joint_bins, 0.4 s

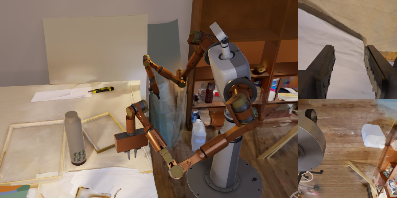R joints 127 -78 -67 -104 11 145 -4, 436 -456 -97, -31 -1 -95, 1 -100 1, 84. L joints 12 64 -61 -90 -61 124 20, 670 378 94, 0 -1 -100, -97 -26 0, 23. Base. Camera 698 1555 1246, -8 -82 -56, -100 10 0

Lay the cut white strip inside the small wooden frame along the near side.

128 128 128 128 128 128 128 254 128 128 128 128 128 128 128 66 133 114 123
